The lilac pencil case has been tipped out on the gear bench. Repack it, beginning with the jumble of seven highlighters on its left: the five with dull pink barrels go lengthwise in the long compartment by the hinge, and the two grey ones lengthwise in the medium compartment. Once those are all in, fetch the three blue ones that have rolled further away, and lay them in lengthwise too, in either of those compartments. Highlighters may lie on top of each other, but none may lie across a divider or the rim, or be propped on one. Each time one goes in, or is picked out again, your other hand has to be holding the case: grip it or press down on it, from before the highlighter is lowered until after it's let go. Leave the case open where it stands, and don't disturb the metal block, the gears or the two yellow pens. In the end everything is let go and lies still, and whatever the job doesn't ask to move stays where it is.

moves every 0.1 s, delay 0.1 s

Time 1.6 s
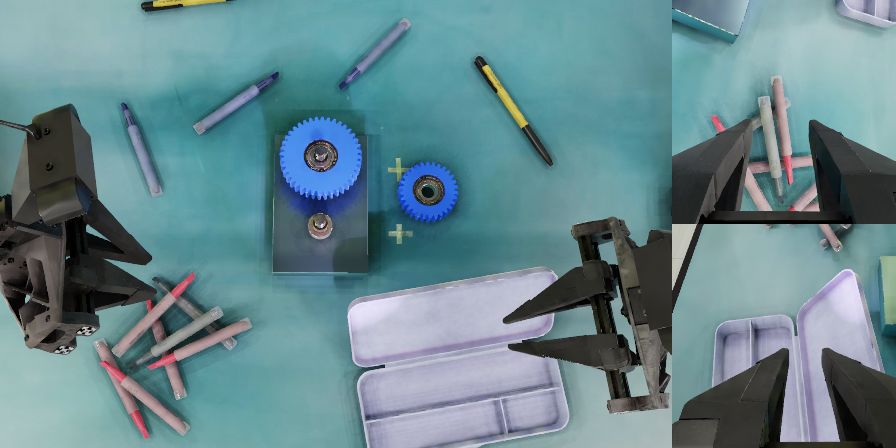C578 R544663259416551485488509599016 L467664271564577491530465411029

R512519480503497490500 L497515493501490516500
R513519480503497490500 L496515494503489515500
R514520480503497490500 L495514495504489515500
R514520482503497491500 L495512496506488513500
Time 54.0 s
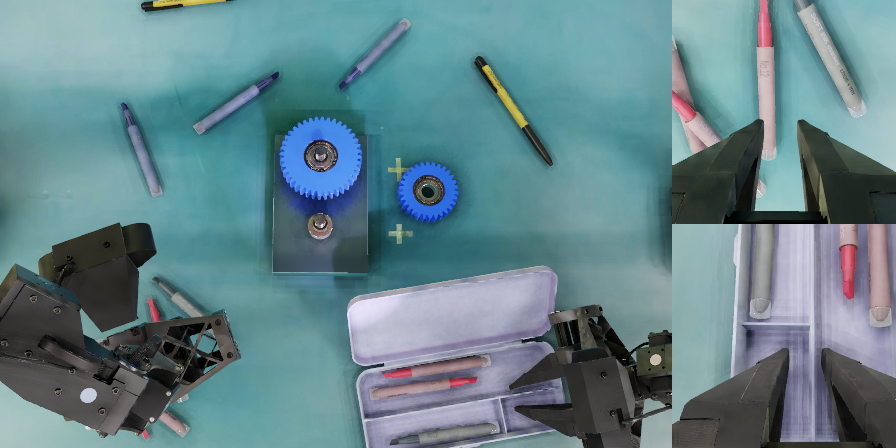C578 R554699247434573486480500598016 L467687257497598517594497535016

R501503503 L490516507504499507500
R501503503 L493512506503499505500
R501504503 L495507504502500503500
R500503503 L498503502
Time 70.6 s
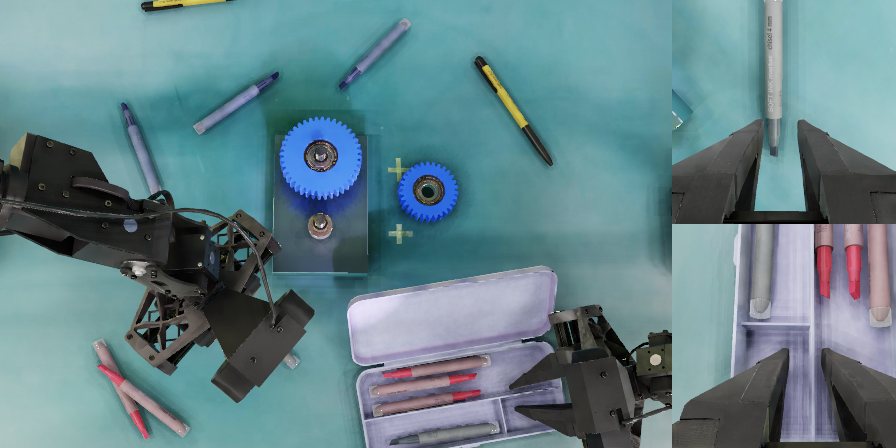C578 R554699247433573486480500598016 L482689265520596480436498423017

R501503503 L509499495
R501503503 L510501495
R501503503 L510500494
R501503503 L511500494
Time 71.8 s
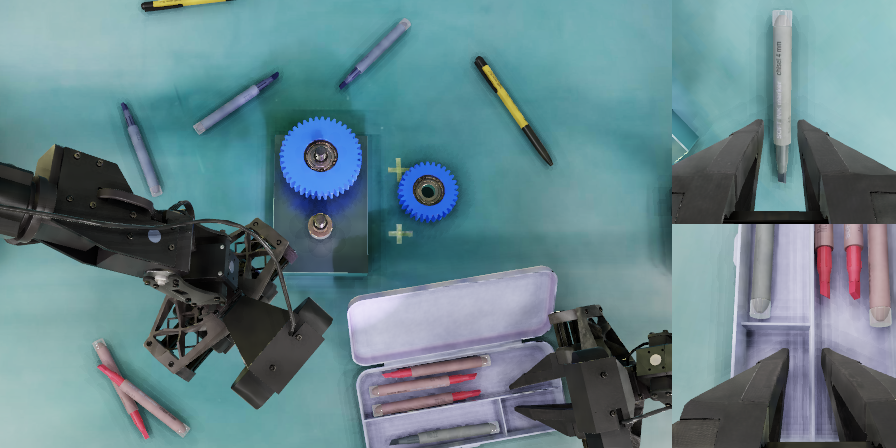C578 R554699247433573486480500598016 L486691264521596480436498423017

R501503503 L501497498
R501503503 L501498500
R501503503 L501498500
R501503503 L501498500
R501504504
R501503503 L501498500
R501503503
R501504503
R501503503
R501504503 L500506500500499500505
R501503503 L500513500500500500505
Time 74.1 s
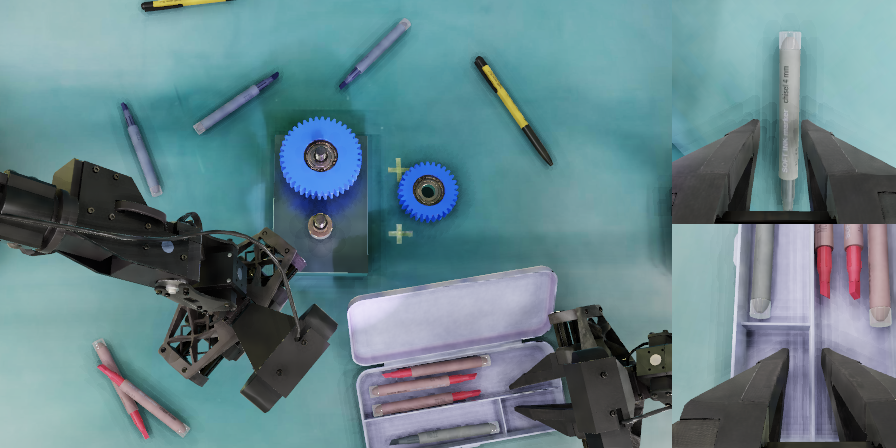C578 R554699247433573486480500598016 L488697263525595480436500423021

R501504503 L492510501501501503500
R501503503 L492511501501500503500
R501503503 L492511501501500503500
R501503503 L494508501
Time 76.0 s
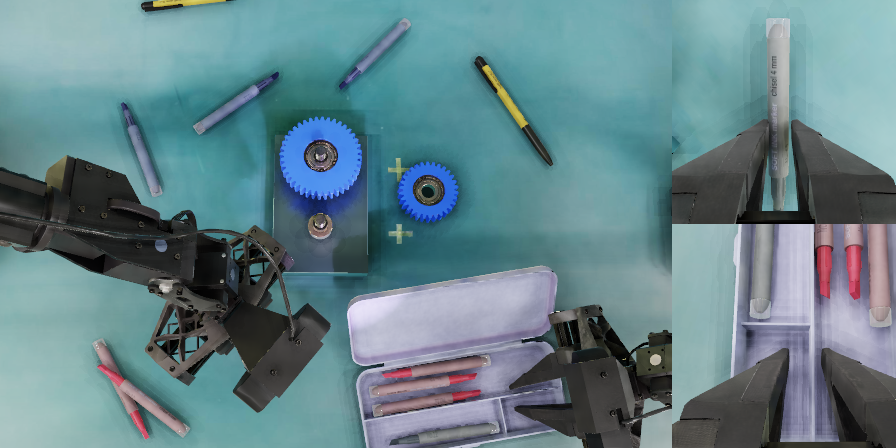C578 R554699247433573486480500598016 L484693263519596480436497423010

R501503503 L508478500500500496491
R501503503 L508487500500500497491
R501503503 L508488500500500497491
R501503503 L508489500500500496491
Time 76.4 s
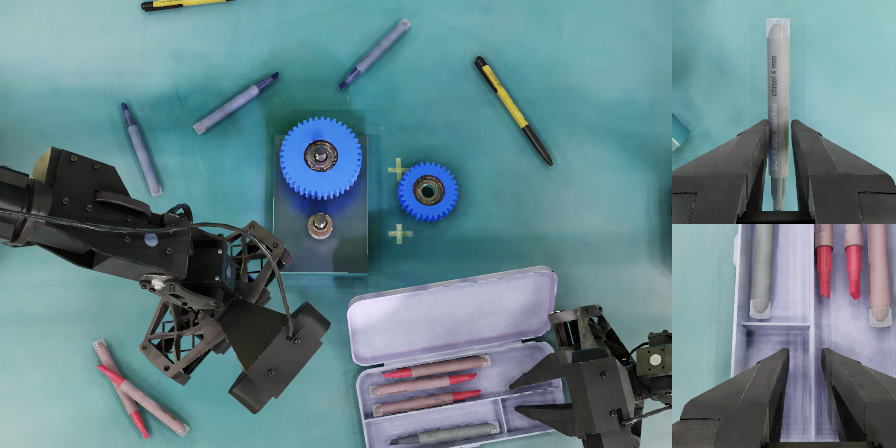C578 R554699247433573486480500598016 L484690263519596480436497423010

R501503503 L508489499499500496491
R501503503 L506491499
R501503503 L504494499
R501503503 L502497500
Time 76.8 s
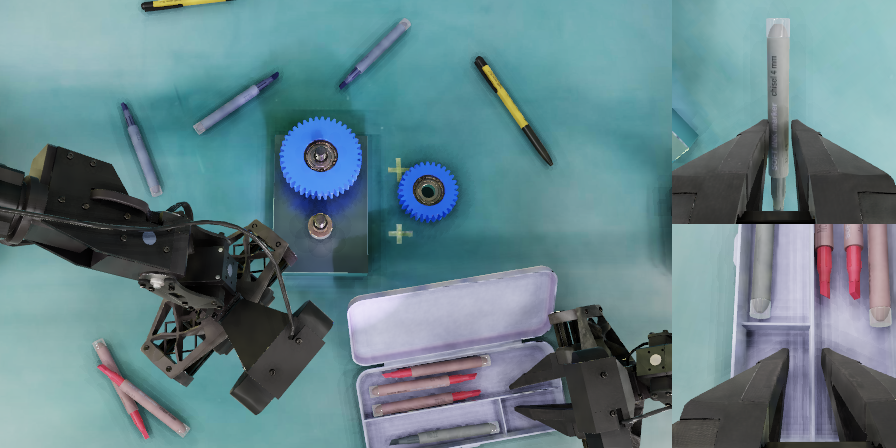C578 R554699247433573486480500598016 L486688263521596480436498423010

R501503503
R501503503
R501503503
R501504503
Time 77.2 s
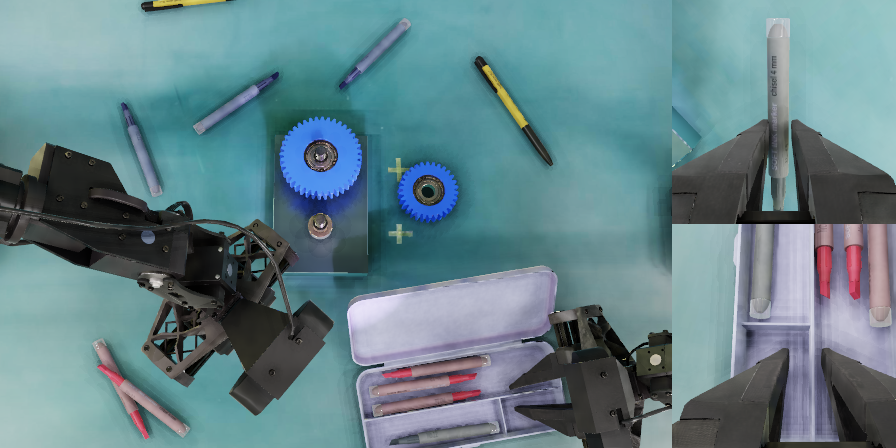C578 R554699247433573486480500598016 L486688263522595480436498423010

R501503503
R501503503 L512491495500494500491
R501503503 L524483490500489500491
R501503503 L532486484501486501491
R501503503 L534495481501486502491
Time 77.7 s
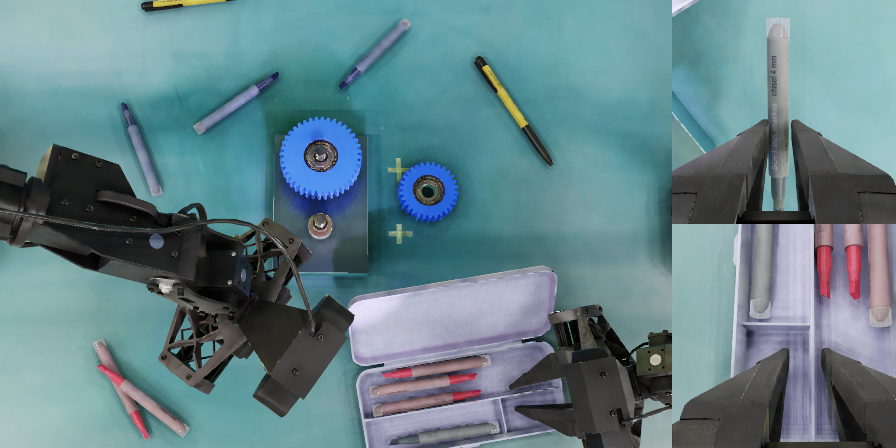C578 R554699247433573486480500598016 L494682260526595482446499416010

R501503503 L532500483501487502491
R501503503 L533503485501486502491
R501503503 L535502484501484501491
R501504503 L529503486501487501491
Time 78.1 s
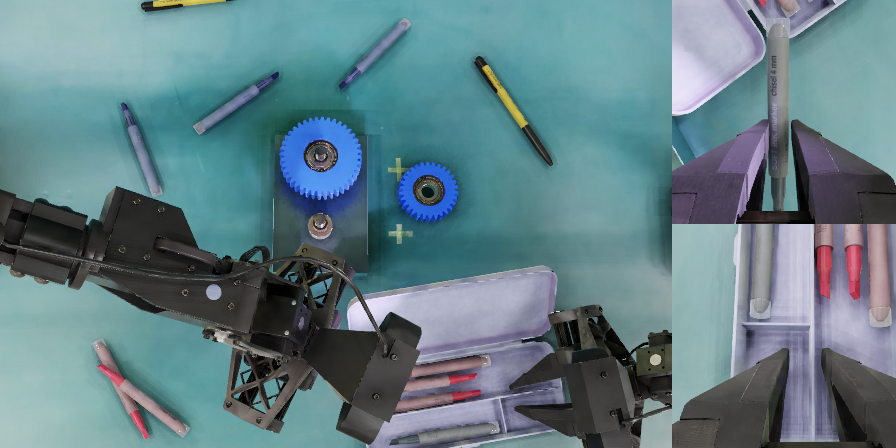C578 R554699247433573486480500598016 L506680255528595487463499407010

R501503503 L529503486501486501491
R501503503 L533503485501483501491
R501503503 L524503489501488501491
R501503503 L523503489502487501491
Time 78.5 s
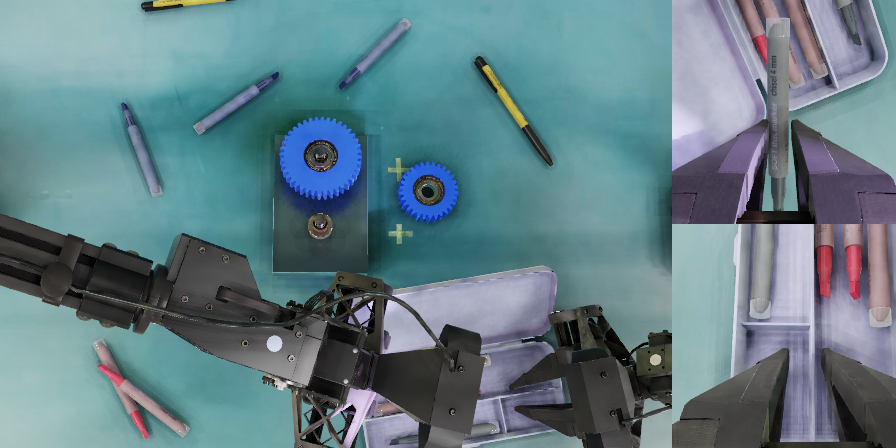C578 R554699247433573486480500598016 L517680250529595493480499402010

R501503503 L528502488501483501491
R501503503 L530501487501480500491
R501503503 L528502485501481500491
R501503503 L527506487502483500491
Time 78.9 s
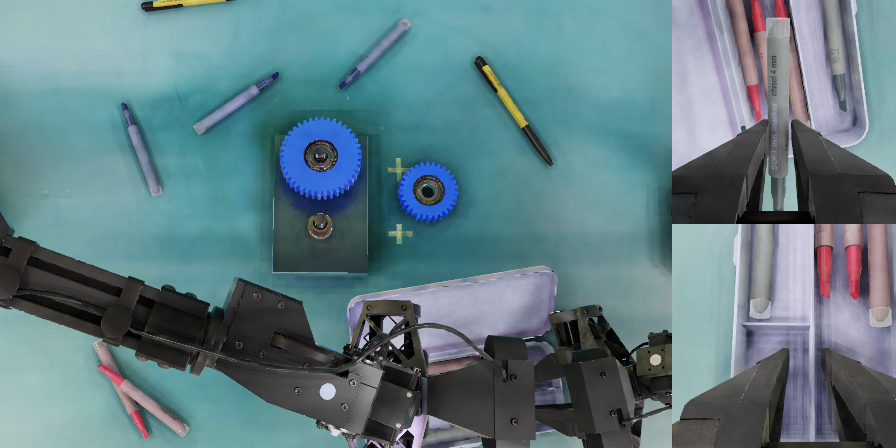C578 R554699247433573486480500598016 L527680246530595500503499400010

R501503503 L525512488502485501491
R501503503 L516510493502490500491
R501503503 L508513495501496500491
R501503503 L504516497
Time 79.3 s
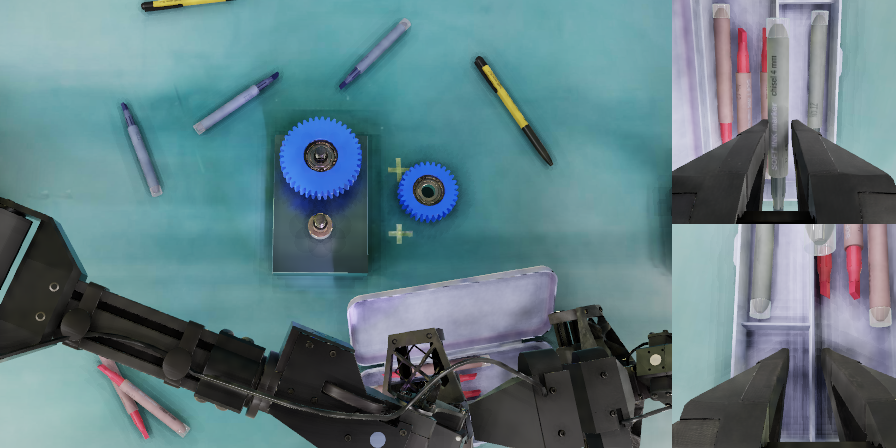C578 R554699247433573486480500598016 L533684242529596504516500401010

R501503503 L503518498
R501503503 L503516498
R501503503 L502514498
R500503503 L501509498
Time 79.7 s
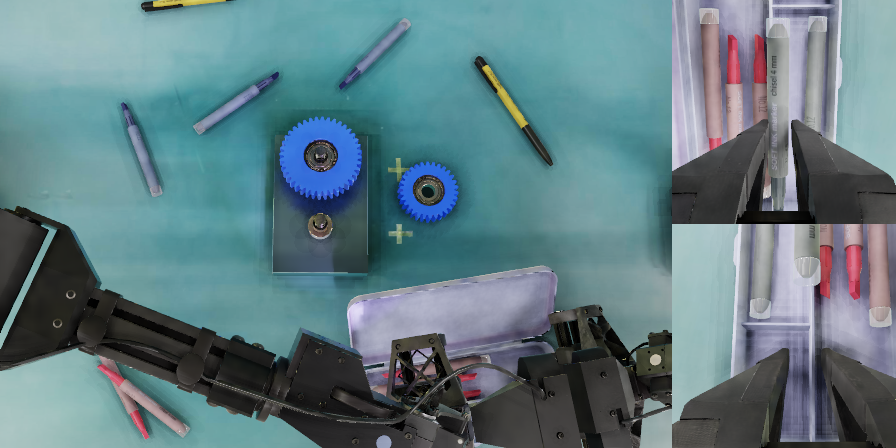C578 R554699247433573486480500598016 L534690242529596504516500401010

R501503503 L500507499
R501503503 L500508499
R501503503 L499511499
R501503503 L498513500
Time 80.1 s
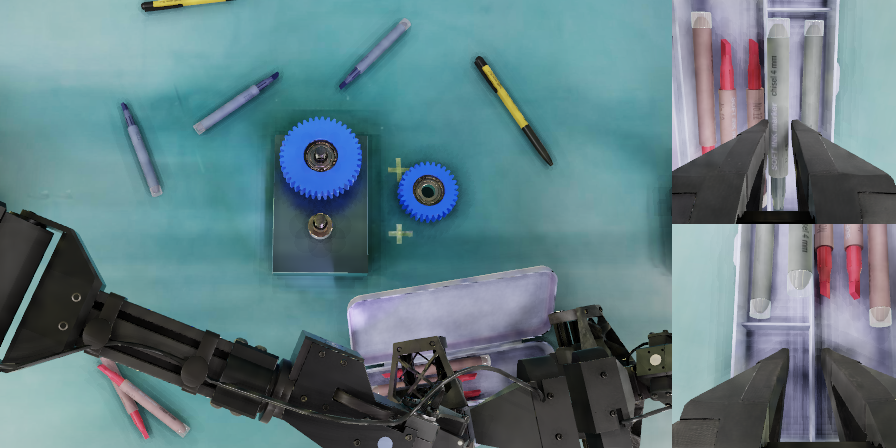C578 R554699247433573486480500598016 L535691241530595504516499401010

R501504503 L497513500
R501503503 L497510500
R501503503 L496507500
R501503503 L497506501
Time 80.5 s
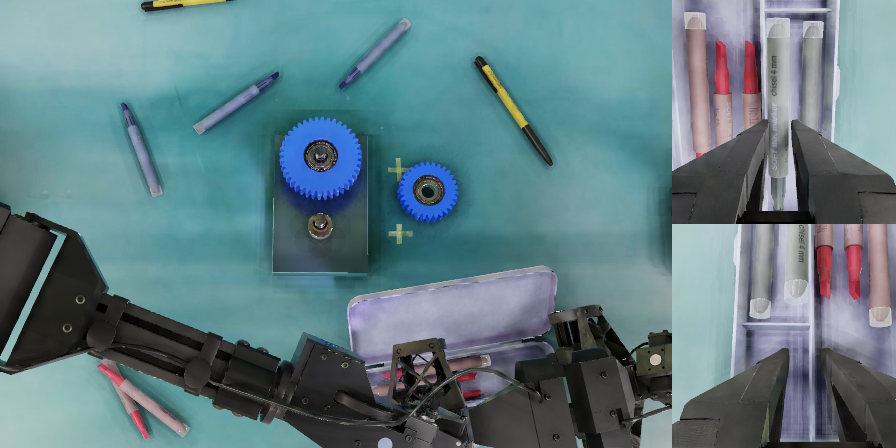C578 R554699247433573486480500598016 L535693241530595504516499401010

R501503503 L497506501
R501503503 L498504501
R501503503 L498503500
R501503503
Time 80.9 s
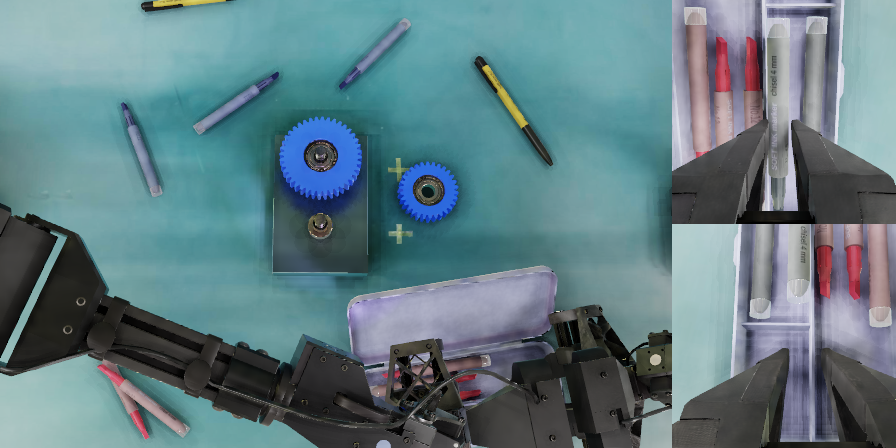C578 R554699247433573486480500598016 L534694241529596505516500401010

R501503503
R501503503
R501503503
R501503503
R501503503 L500500500500500500514
R500503503 L501499501500500500507
R501504504
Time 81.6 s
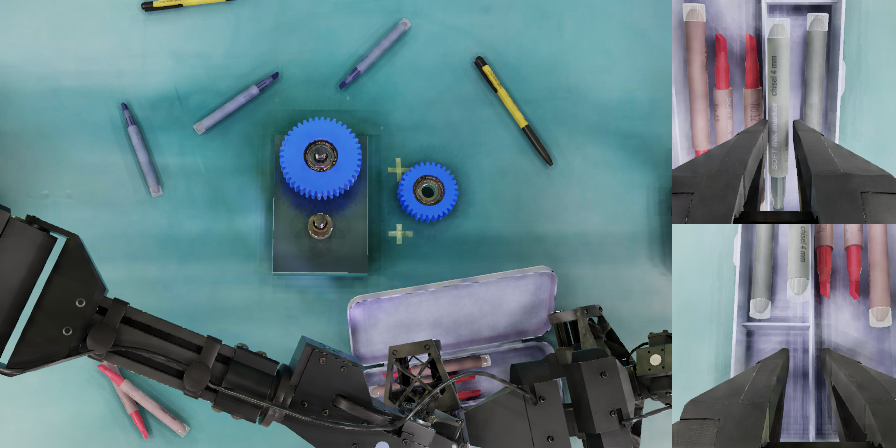C578 R554699247433573486480500598016 L534694241529596505516500401018

R501503503
R501503503
R501503503
R501503503
R501503503 L500483500
R501503503 L500465500500501499500
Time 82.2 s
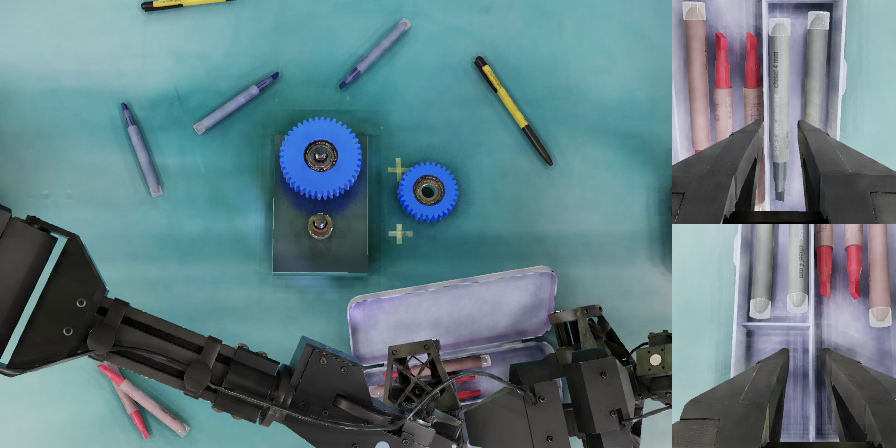C578 R554699247433573486480500598016 L533694241528596506517501401017

R501503503 L489457501500507500500
R501503503 L479452501500512500500
R501503503 L470462502500515500500
R501503503 L465478502500516502500
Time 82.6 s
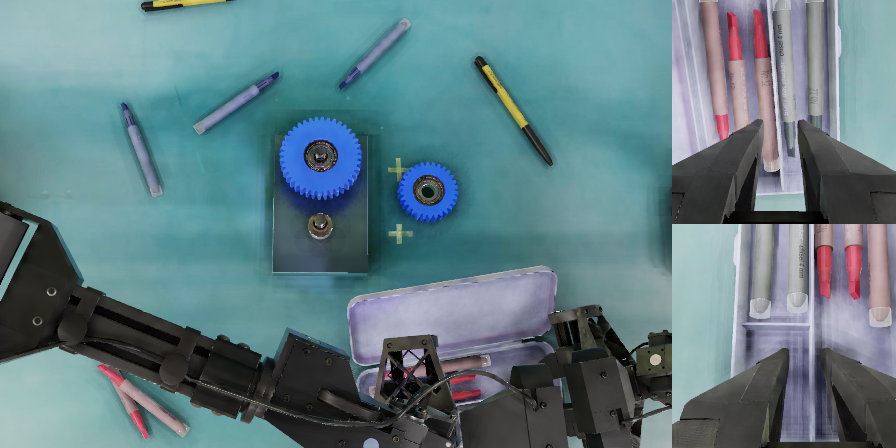C578 R554699247433573486480500598016 L527684242526597504505502400017

R501503503 L461488502500516502500
R501503503 L458490502500516502500
R501503503 L471491501499510501500
R501503503 L470492500499509501500
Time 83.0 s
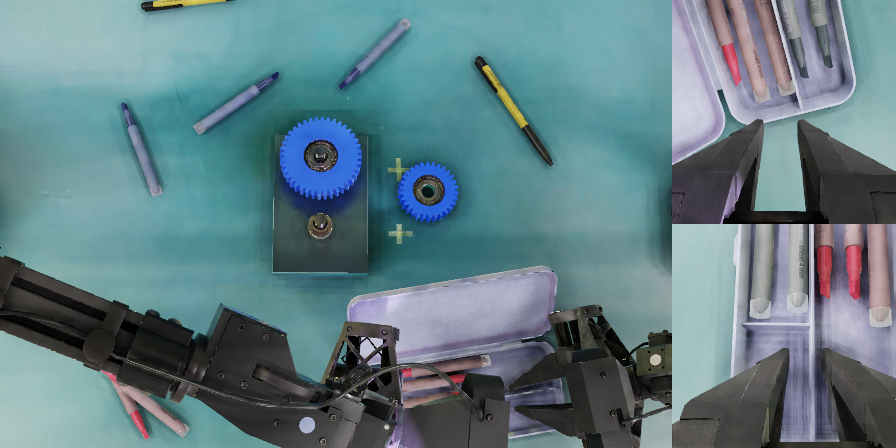C578 R554699247433573486480500598016 L514682243522598499487502401017

R501504503 L465494502500511501500
R501503503 L468494502500510501500
R501503503 L466494501500510501500
R501503503 L462496503500511502500
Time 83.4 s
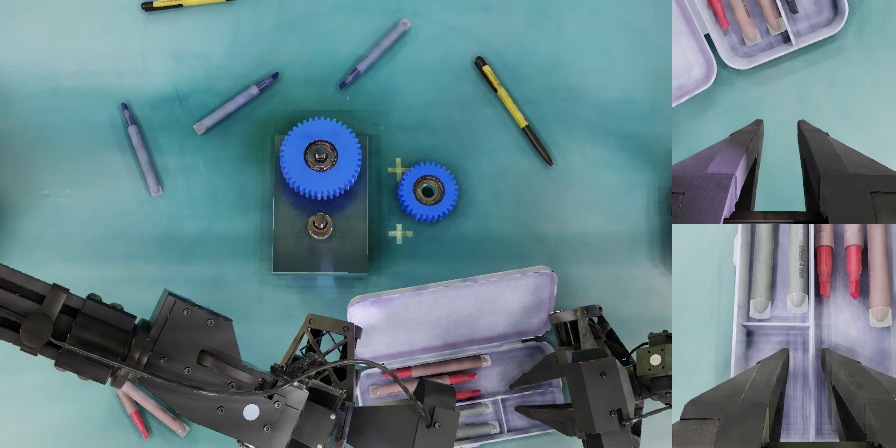C578 R554699247433573486480500598016 L504681244519598498476503403017

R501503503 L463496502500511502500
R501503503 L461496502500510502500
R501503503 L458498503500510502500
R500503503 L458498503500510502500
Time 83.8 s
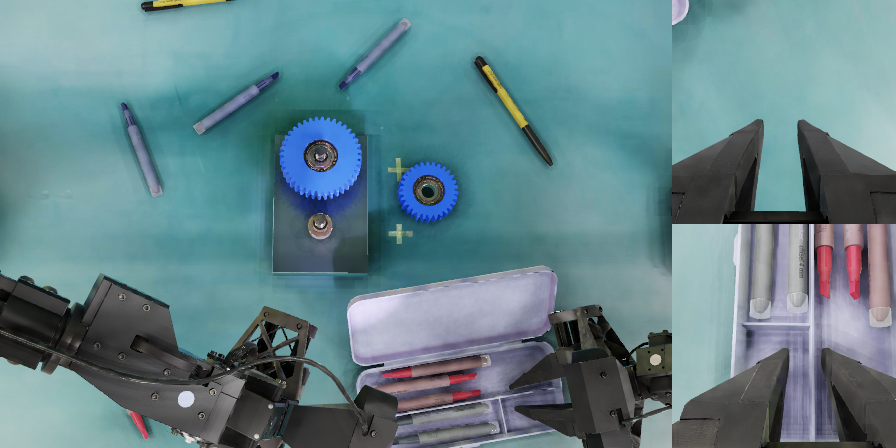C578 R554699247433573486480500598016 L490680245516599496463502407017

R501503503 L457499503500510502500
R501503503 L456500504500510502500
R501503503 L457502503500510502500
R501503503 L456502503500509503500
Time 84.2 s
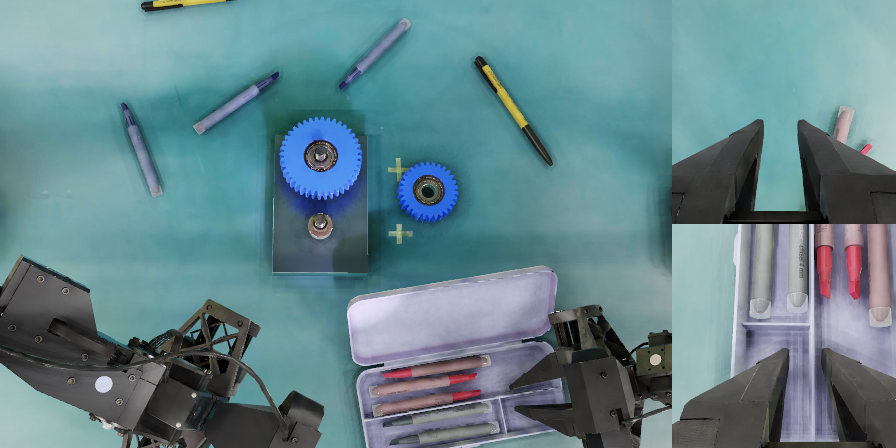C578 R554699247433573486480500598016 L476680246514599494452501412017

R501503503 L456503504500509503500
R501503503 L459503503501508503500
R501504503 L472504503501505502500
R501503503 L477509502500505502500
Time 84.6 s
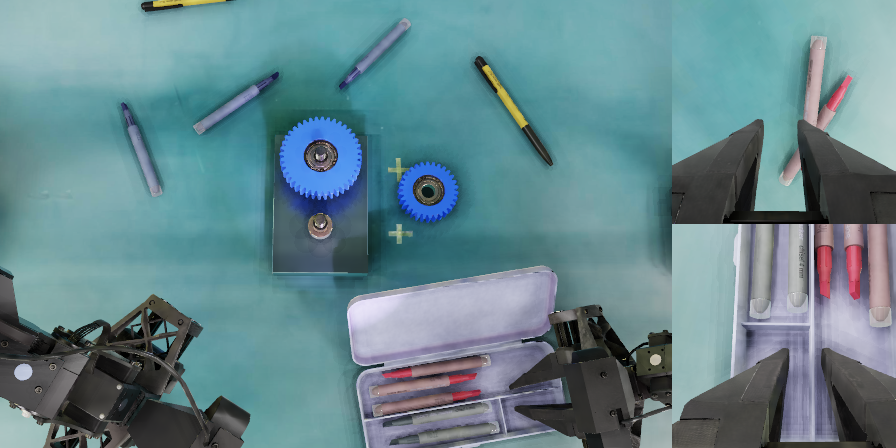C578 R554699247433573486480500598016 L464679247512599493445501417017

R501504504 L480513503500505502500
R501503503 L481514503501505502500
R501503503 L483514501501504502500
R501504503 L486512501501503502500
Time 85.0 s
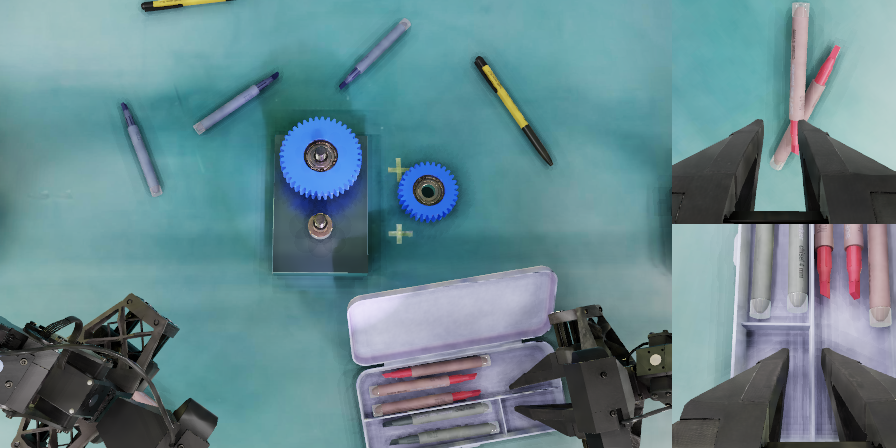C578 R554699247433573486480500598016 L458682248510599493440500420017

R501503503 L490512501
R501503503 L492512501
R501503503 L494513501500502502500
R501503503 L494514501
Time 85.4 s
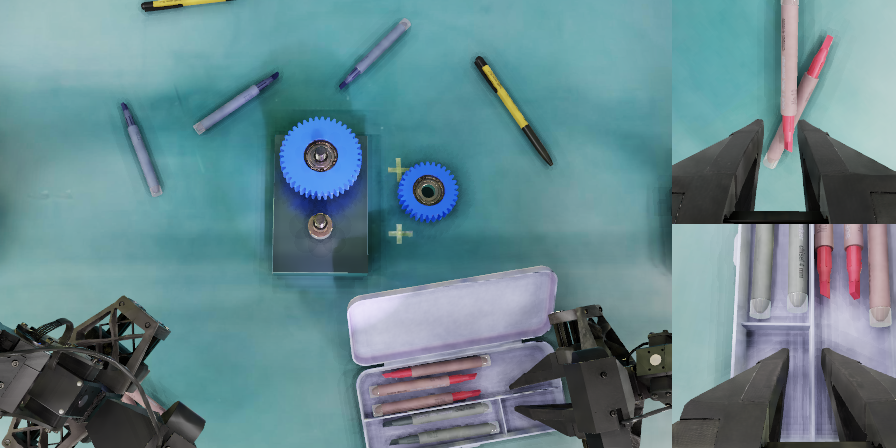C578 R554699247433573486480500598016 L457684247511599492439500421017

R501503503 L494515502
R501503503 L494514502
R501504504 L494512503502501503500
R501504503 L495510502501500503500
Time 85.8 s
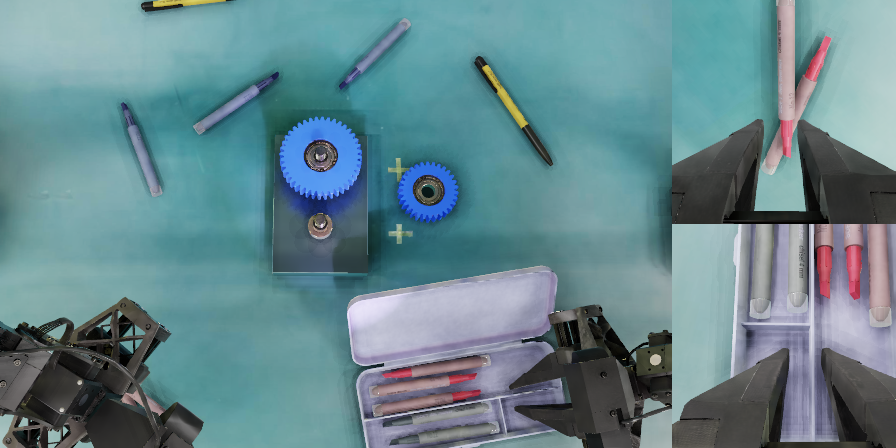C578 R554699247433573486480500598016 L457686247511599492438500421017

R501503503 L494510502501500503500
R501503504 L495509502
R501503503 L494509502502501503500
R501503503 L496506502
R501503503 L497504501
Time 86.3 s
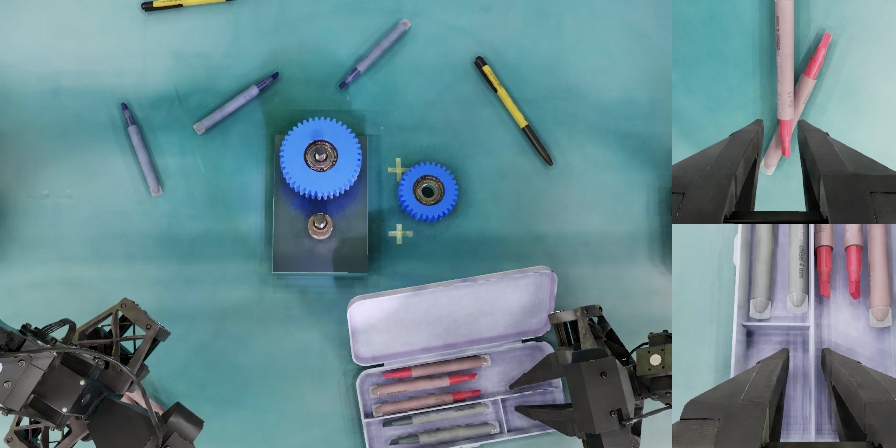C578 R554699247433573486480500598016 L456687248509599492438500421017

R501503503 L498502500
R501504504 L499502500
R501503503
R501503503
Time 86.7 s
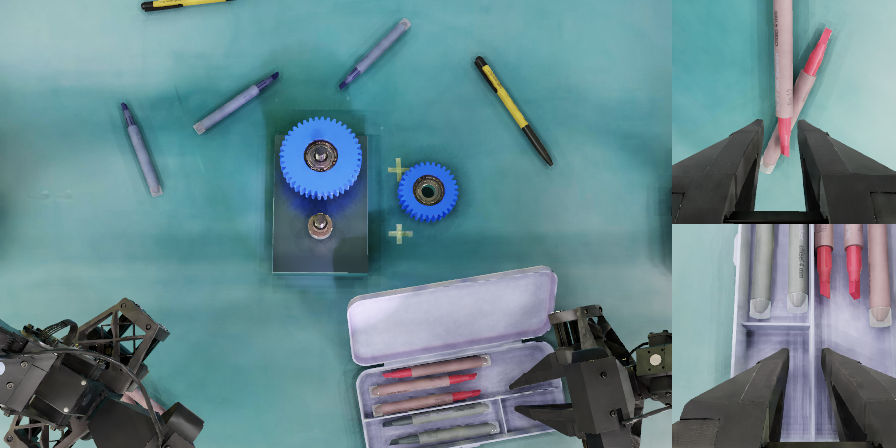C578 R554699247433573486480500598016 L455688248508599493438499421017

R501503503
R501503503
R501503503 L506495495498499497500
R501503503 L512489490496499495500
R501503503 L515491487495499494500
R501503503 L516494487495499494500
R501503503 L515497488496499495500
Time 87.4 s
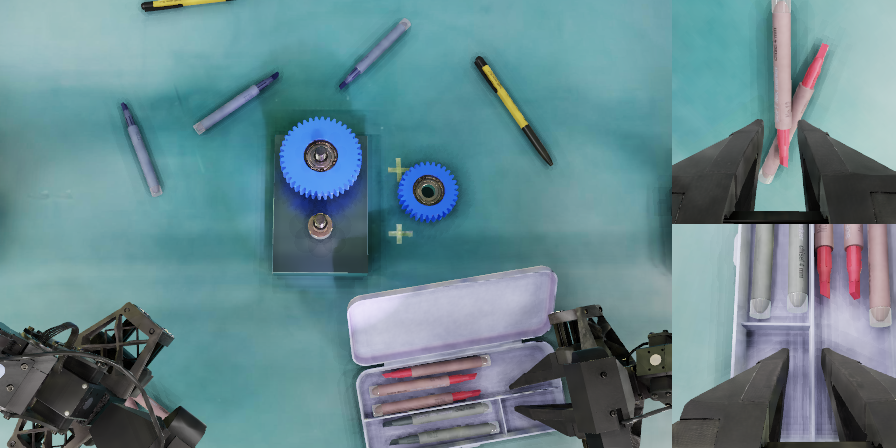C578 R554699247433573486480500598016 L458687246512599490438500421017

R501503503 L513499490497499496500
R501503503 L511498492498499497500
R501503503 L509500494497499497500
R501503503 L508502494497499496500
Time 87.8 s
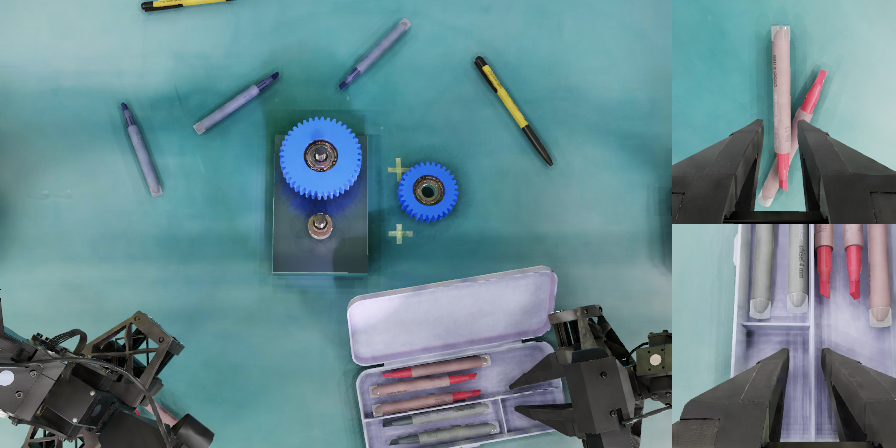C578 R554699247433573486480500598016 L460688244515598488438500421017

R501503503 L507504496497498497500
R501503503 L504503497498499498500
R501503503 L502502499
R501504503
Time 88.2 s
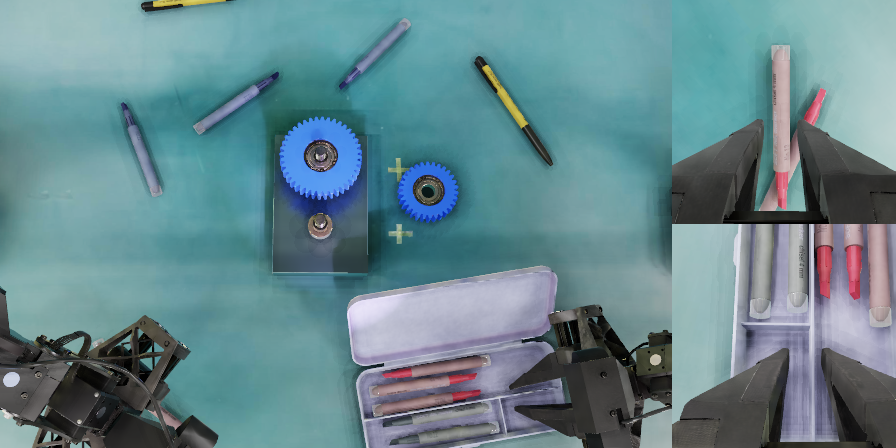C578 R554699247433573486480500598016 L462689242517598486439499421017

R501503503
R501503503
R501503503
R501503503
R501503503
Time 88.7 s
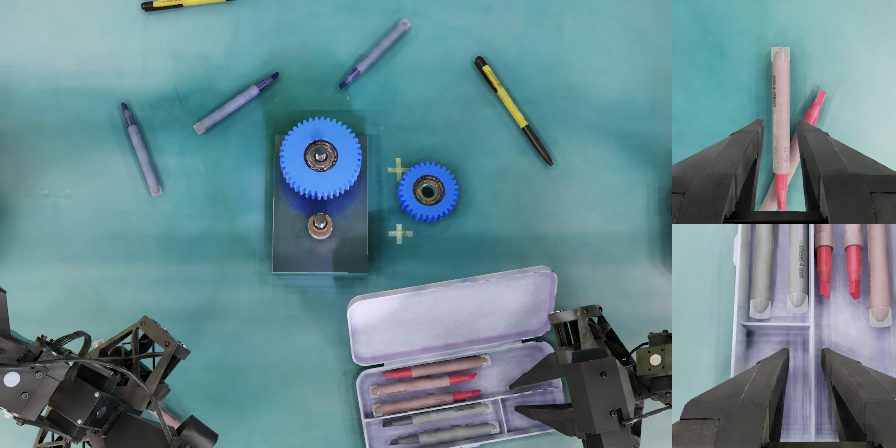C578 R554699247433573486480500598016 L462689242518597486439499421017

R501503503
R501503503 L496491504501499502500
R501503503 L491481507503500504500
R501503503 L489482509503500503500
R501503503 L492487508502499501500
R501503503 L493493507501499501500
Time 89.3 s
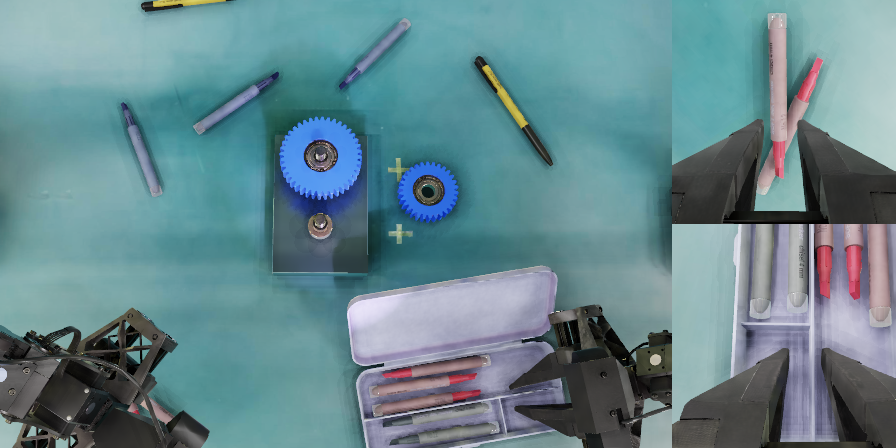C578 R554699247433573486480500598016 L458686245512599489439499421017

R501503503 L492497507
R501504504 L494497506501499501500
R501503503 L497499504
R501503503 L498502503501500501500
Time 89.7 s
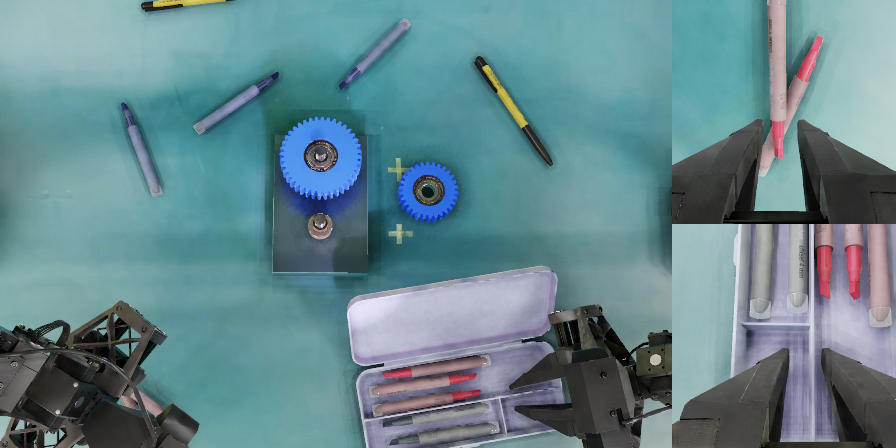C578 R554699247433573486480500598016 L455686247510599491439499421017

R501503503 L499504503
R501503503 L499505503501500501500
R501504503 L499504503
R501503503 L500502503
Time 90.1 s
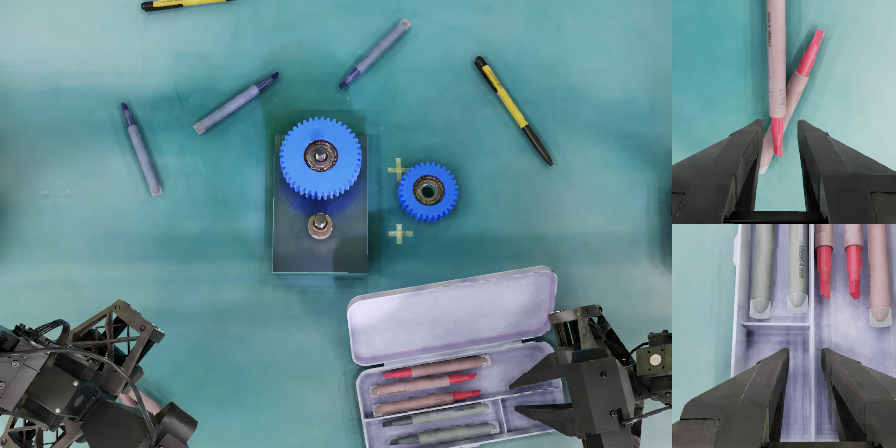C578 R554699247433573486480500598016 L455688247509599491439499421017

R501504503 L501501502
R501503503 L502500502
R501503503 L501500502
R501503503 L501500502
R501503503
R501503503
R501503503
R501503503
R501503503
R501503503 L507495494498500497500
R501503503 L513492490496499494500
R501503503 L513491490496499494500
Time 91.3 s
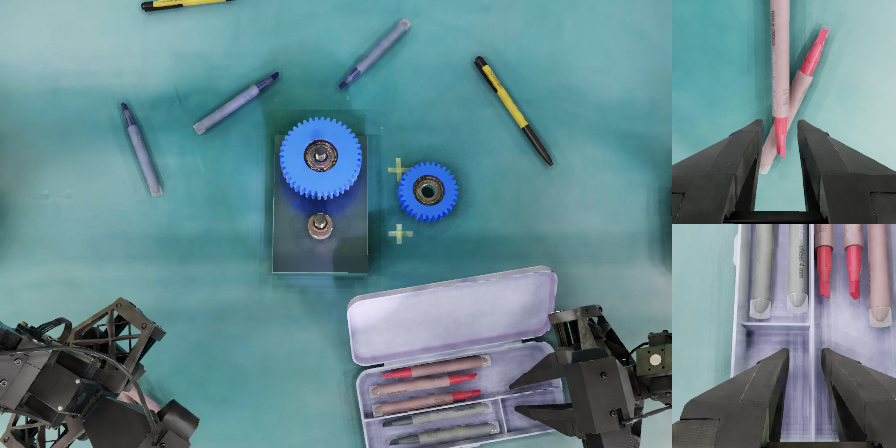C578 R554699247433573486480500598016 L456688247511599491439499421017

R501503503 L515493488496500494500
R501503503 L515496487495500494500
R501503503 L514498487495500495500
R501503503 L512498488496500495500
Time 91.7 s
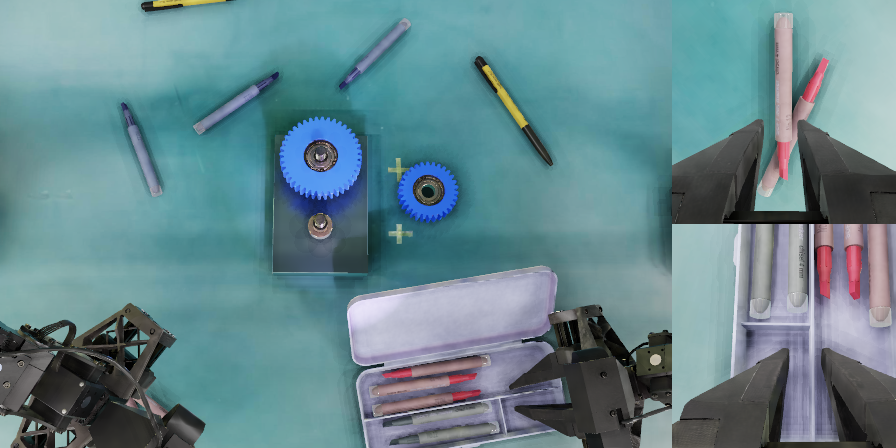C578 R554699247433573486480500598016 L459688245516598487439499421017

R501503503 L511498490497500496500
R501503503 L509500491497500496500
R501503503 L507502492497500496500
R501504504 L506504492497500496500
